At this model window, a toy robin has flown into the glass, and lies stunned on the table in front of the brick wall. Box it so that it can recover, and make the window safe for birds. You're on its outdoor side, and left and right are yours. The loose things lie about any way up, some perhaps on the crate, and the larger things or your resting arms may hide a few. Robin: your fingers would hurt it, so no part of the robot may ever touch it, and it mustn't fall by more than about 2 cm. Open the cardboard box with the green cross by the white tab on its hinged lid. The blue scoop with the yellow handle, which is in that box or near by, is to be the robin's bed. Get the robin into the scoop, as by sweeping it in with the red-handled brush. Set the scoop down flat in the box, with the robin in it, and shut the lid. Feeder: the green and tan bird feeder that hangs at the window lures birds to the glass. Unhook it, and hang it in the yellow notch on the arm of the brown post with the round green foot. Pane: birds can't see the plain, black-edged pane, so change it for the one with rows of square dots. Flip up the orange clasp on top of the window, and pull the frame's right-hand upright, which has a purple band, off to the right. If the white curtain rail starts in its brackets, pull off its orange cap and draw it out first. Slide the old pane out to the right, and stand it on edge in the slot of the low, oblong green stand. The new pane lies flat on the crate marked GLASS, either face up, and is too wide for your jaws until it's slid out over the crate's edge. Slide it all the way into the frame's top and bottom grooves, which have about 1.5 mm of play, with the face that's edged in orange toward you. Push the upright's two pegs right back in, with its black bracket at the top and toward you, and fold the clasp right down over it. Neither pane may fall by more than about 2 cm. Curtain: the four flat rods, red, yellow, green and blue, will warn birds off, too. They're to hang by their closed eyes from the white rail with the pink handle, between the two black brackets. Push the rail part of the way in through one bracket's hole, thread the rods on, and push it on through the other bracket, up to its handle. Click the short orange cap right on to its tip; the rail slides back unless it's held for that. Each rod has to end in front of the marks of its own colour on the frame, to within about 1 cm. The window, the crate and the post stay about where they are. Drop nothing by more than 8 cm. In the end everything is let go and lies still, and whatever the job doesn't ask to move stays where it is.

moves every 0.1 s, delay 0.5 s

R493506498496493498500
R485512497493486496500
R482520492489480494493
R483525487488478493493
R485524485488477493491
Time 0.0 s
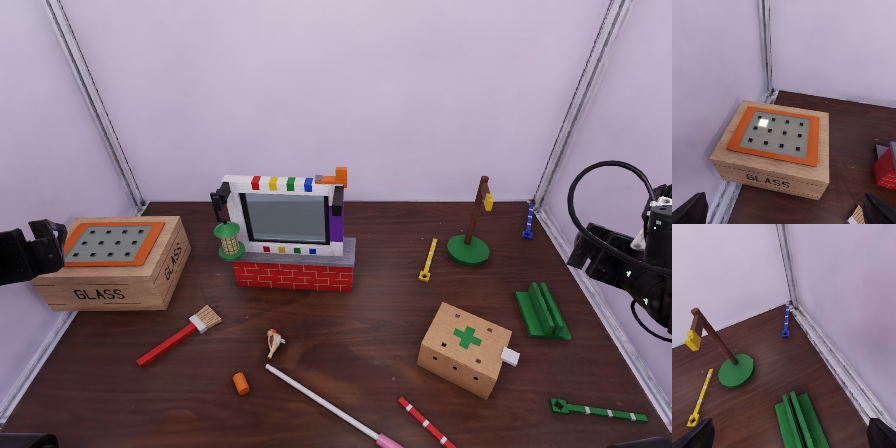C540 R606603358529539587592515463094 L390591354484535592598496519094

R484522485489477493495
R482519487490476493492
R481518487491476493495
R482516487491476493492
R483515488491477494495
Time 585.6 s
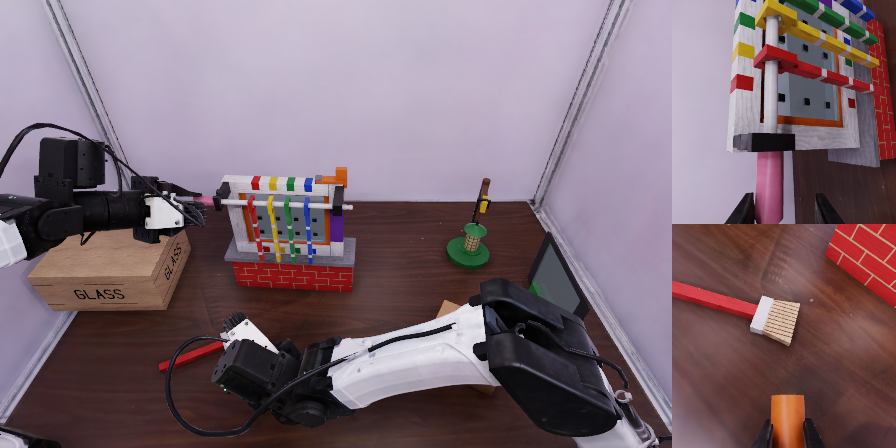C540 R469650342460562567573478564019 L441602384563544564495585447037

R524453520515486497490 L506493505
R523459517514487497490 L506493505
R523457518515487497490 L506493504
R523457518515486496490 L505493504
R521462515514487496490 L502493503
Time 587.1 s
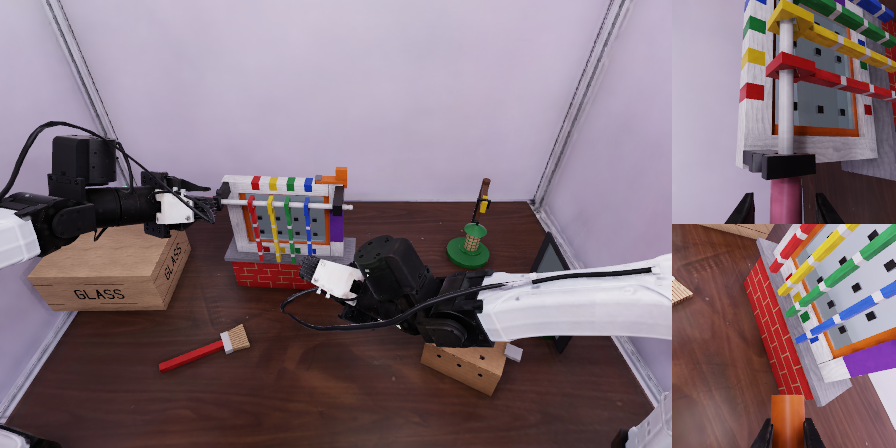C540 R502623363448547571535435568019 L444601387563541565496586450037

R511461512525484496490 L500501499500500500484
R507464510525483495490 L500502499499500500484
R506467508525483495490
R506469508524484495490
R506472508521487496490 L501501499
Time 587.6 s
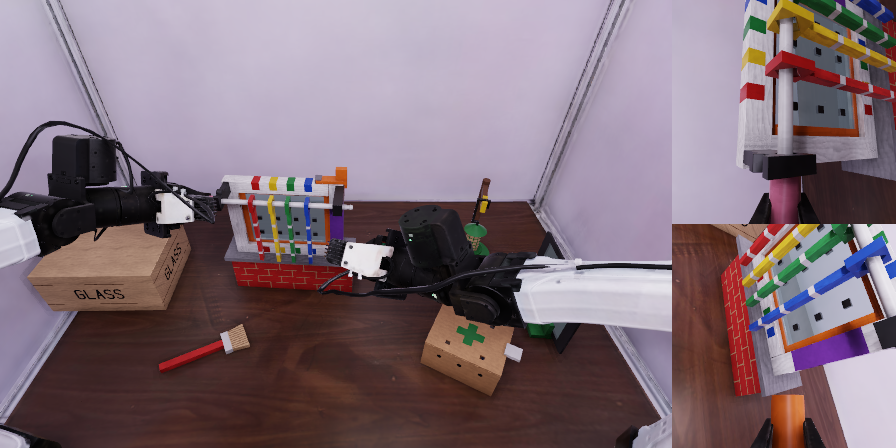C540 R510615370444540572523424560019 L444601387563541566496586450016

R504474509519489497490 L502501499
R501473508516492500490 L502501499
R499473508513495502490 L502501499
R497473507511497503490 L502501499
R496476506509497503490 L502501499
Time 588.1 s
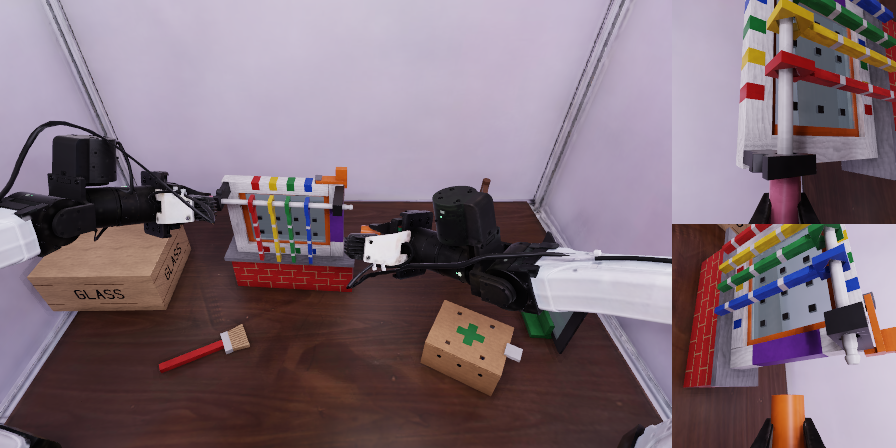C540 R515609376437531571507411545019 L444601387563541566496586450016

R493476505507498503490 L502501499
R490475504506498504490
R491474503506498504490
R490477501506498504490
R490479500505498503490
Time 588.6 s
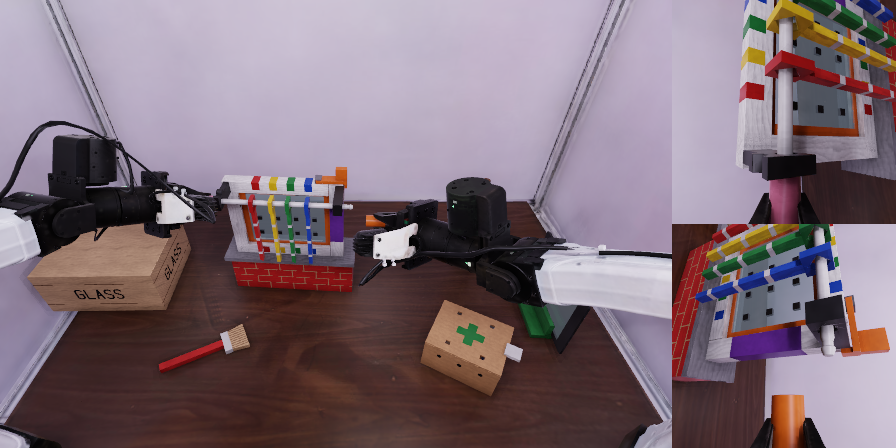C540 R517606379434526570500406535019 L444601387563541566496586450016

R489480499505498503490
R490479499505498503490
R492480500505498503490
R494481501504499503490
R494482501504499503490
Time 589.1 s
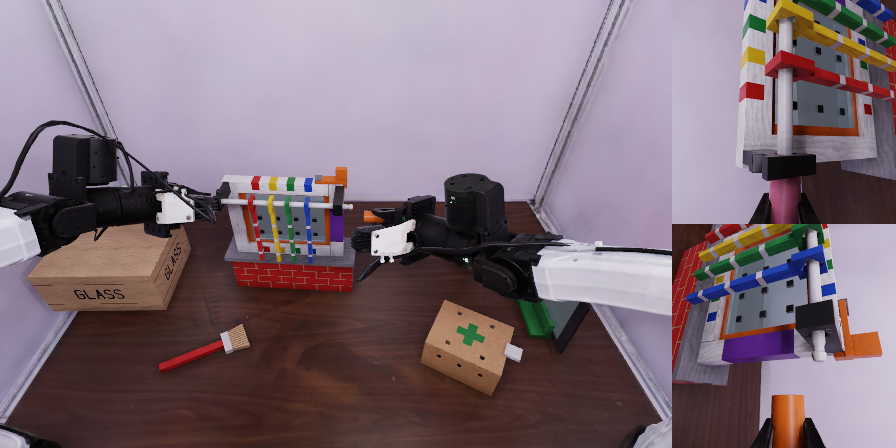C540 R516605380434526570500406534019 L444601387563542566496586449016

R495482501504499503490
R495484500504499502490
R497490500503499502490
R498494499
R499497500
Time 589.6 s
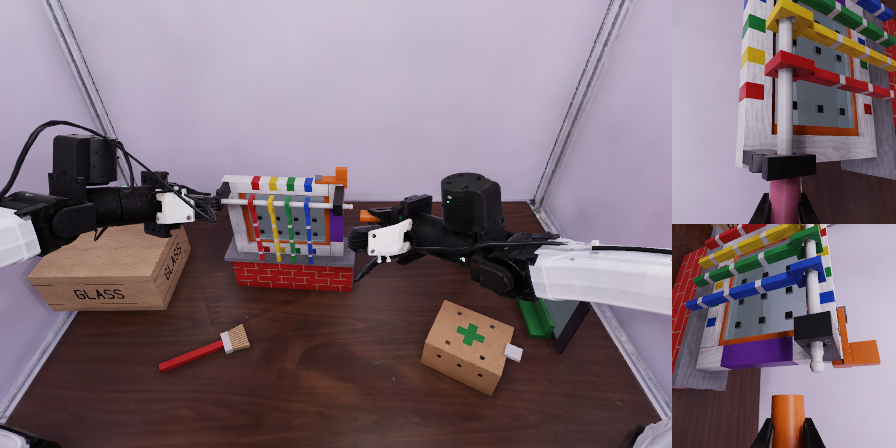C540 R514604380433524570501406534019 L444601387563542566496586449016

R500497500
R500498500
hold
hold
hold
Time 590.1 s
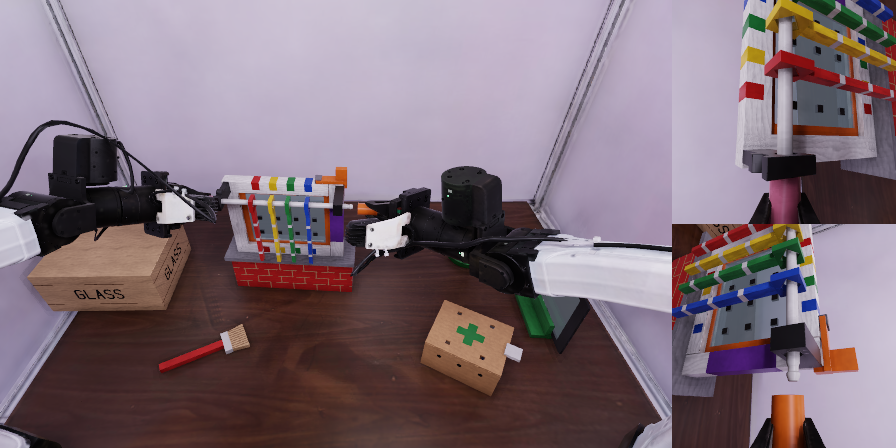C540 R513600380432522570502405531019 L444601387563542566496586449016

hold
R501502500
R501502500
R501502500
R501502500
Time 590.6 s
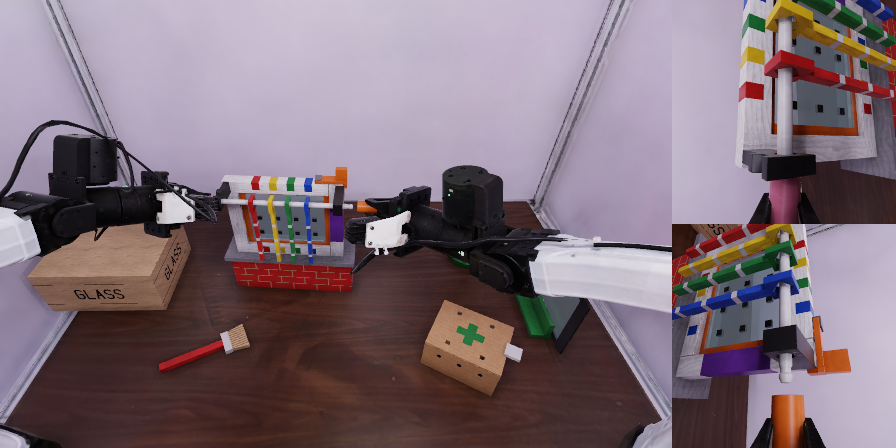C540 R513599380432520570503405530019 L444601387562542566496586449016

R501502500
R501502500
R501502500
R501502499
R500502499
R500502500
R501502500
R501502500
R499501501
R497501503500499500490
R497501503
R497501503
R497499502
R497497501
R497496501
R498495501
R498494501
R499493501
R499493501
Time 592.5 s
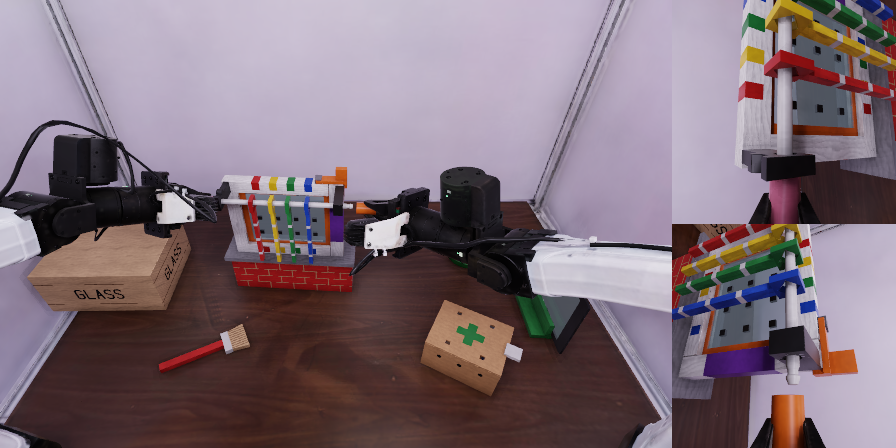C540 R512601380431521570502405531019 L444601387562542566496586449017

R500496501
hold
hold
hold
hold
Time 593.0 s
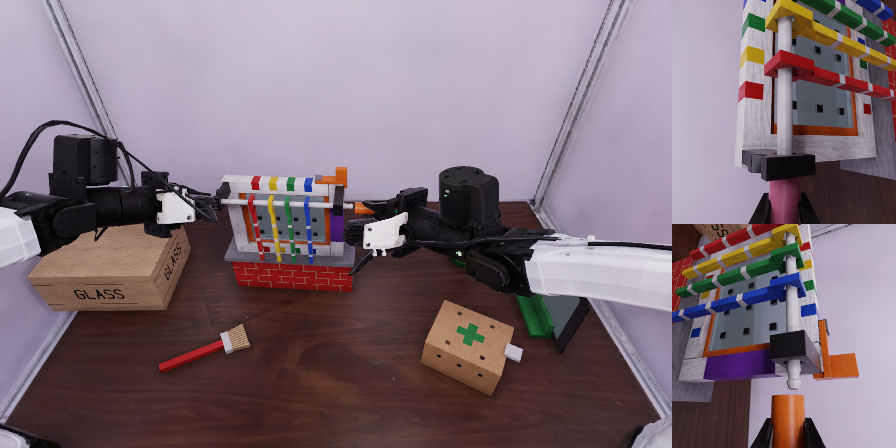C540 R512600380431520569502405530019 L444601387562542566496586449017

R498500497500499500490
R496501495
R494501494500498500490
R494501494
R494501494
R495501495500498500490
R497501496
R497501496
R497501496
R497501496
